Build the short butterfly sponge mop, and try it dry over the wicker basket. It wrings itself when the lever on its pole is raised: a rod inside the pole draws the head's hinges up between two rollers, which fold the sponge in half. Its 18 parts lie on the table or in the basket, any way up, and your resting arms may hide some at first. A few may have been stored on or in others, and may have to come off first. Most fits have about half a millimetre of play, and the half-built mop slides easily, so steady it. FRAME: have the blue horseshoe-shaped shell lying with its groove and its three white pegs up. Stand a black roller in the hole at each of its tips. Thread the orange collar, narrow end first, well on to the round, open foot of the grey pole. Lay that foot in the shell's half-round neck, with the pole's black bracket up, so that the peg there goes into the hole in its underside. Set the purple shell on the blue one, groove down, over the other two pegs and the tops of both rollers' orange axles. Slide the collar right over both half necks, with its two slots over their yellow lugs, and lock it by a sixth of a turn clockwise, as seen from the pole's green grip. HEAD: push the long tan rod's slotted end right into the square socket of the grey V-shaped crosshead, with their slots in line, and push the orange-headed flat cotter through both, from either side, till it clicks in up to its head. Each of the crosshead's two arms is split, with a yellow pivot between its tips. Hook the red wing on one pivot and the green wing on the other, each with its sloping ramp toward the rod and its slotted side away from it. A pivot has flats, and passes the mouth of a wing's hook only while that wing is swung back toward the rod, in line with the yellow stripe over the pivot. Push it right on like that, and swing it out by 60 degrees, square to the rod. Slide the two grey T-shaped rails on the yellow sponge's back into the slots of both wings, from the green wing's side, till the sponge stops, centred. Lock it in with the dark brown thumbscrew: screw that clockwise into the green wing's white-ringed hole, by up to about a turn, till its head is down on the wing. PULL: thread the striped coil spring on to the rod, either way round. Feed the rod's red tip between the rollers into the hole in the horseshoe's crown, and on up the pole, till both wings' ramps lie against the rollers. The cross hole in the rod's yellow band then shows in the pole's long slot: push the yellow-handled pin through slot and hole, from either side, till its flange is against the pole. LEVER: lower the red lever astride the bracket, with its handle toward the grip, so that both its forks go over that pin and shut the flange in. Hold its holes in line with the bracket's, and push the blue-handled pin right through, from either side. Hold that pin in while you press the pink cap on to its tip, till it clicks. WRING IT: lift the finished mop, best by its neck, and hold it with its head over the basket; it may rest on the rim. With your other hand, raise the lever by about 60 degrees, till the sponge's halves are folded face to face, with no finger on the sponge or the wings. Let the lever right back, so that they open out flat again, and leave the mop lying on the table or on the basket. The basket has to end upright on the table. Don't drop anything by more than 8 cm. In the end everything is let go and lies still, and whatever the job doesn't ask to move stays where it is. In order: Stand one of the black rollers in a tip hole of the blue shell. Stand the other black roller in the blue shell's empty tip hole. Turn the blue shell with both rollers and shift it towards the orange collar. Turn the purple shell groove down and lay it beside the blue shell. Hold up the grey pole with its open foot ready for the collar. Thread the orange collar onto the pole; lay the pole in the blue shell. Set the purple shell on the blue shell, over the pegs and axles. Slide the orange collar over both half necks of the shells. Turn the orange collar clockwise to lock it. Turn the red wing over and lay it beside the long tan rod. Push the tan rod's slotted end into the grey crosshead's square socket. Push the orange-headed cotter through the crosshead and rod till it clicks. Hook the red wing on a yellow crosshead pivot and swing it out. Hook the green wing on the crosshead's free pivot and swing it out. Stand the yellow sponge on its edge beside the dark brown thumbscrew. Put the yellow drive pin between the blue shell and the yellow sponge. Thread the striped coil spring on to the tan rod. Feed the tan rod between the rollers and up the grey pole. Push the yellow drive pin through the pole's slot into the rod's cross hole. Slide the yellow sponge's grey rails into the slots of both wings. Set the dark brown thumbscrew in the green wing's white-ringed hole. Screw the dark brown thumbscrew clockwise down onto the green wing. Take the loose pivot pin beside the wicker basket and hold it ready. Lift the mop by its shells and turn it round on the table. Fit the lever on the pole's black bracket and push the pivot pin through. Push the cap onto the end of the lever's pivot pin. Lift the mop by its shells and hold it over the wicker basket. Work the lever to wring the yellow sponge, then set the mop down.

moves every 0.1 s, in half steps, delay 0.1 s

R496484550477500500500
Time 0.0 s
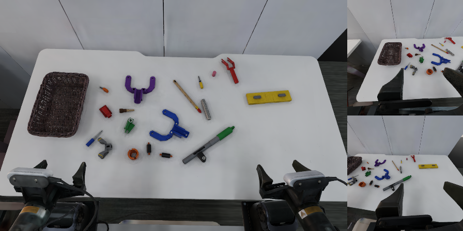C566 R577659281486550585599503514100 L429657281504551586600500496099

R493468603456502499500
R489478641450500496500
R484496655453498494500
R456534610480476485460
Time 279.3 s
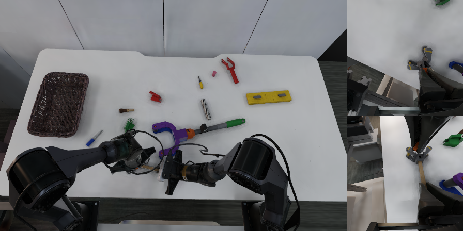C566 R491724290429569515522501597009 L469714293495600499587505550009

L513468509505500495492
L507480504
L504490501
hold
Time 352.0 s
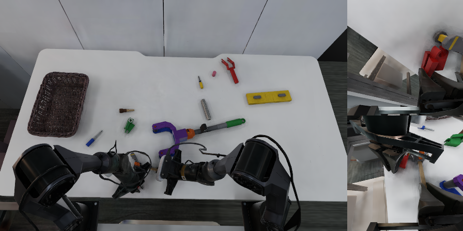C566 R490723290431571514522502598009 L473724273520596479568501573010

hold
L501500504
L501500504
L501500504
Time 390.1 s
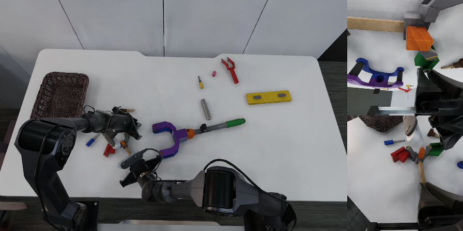C566 R468723298460573555580499560009 L465720338538587532434502575018

L500500500500500500517
L500500500500500500517
L500500500500500500512
hold
hold
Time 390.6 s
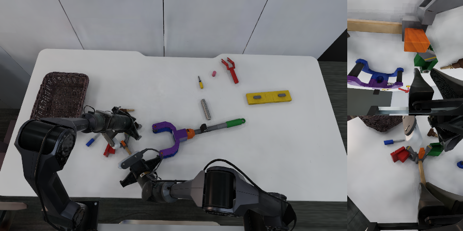C566 R468723298460573555580499560009 L464720338538587532434501575033

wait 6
L492476492
L481454484
L480434480
L479424483
R500490500 L480428472498510509500
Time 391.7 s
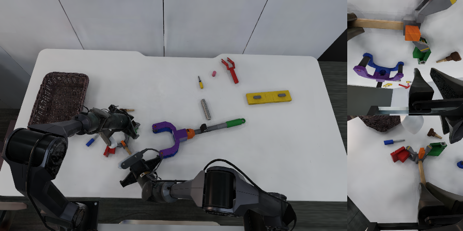C566 R468723298460573555580499560009 L463711336539586533434501575033

R500478500 L480436464498522515500
R503474497500492500491 L477464450500538523468
R507468494500486502491 L474488439501548527468
R510474489500478502491 L472504433501554529483
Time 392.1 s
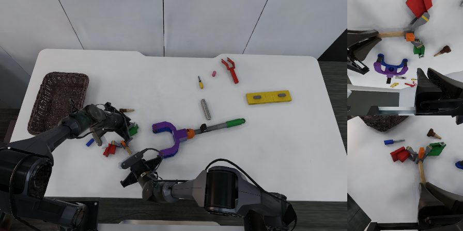C566 R469722297460574554579499561009 L460702330537589527445497584009

R509478487501470504491 L470512425500558531500
R509482487501468504491 L470514423500562531500
R509484485501466504491 L472512423500564531500
R501490489501474504491 L472512425500568531500
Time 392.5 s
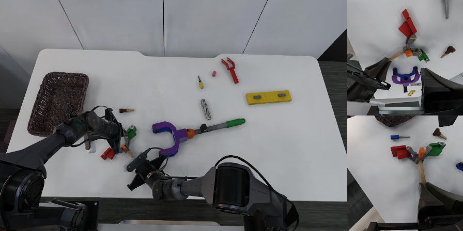C566 R473721295453575546569499573009 L456702318530594517475490596000

R496498493501484506491 L470512425500570531500
R491502498501492506491 L470512425498572533500
R492508500501496506491 L468512426498574533500
R494506501 L468512426498578533500
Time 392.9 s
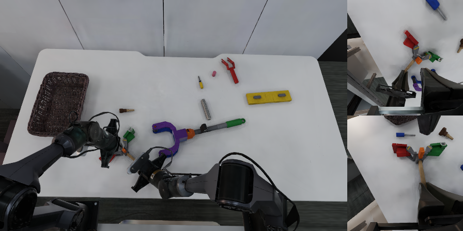C566 R473722294448575541562500578009 L453703306519598508514490598000

R497502503 L467512428496580534500
R499500504 L473524443497564528500
R499500504 L479534460497548521500
R499500504 L486542479499528513500
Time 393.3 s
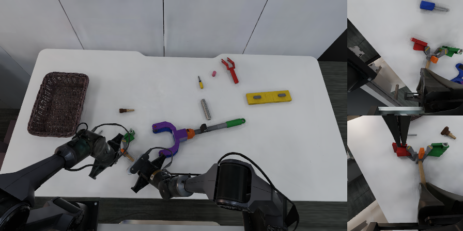C566 R473723294447574541562501579009 L450706294504600501552497585000

R499498504 L493548496501516506500
L497536503503508503500
L499520504502506501500
L499510504
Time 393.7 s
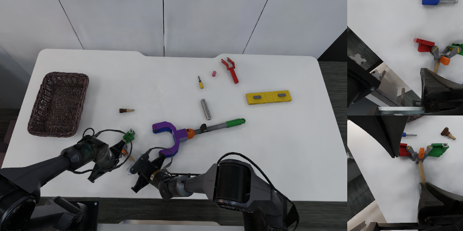C566 R473723294446574541561501579009 L449711292502600501558498581000

L499508502
L496508501
L496508499
L498506500
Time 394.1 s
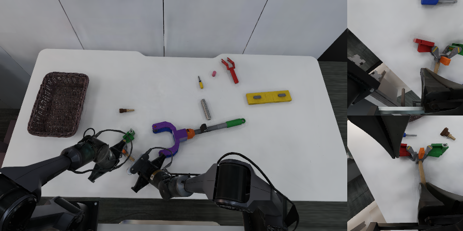C566 R473723294446574541562500579009 L449712292501600501559499581000

L498504500
hold
hold
hold
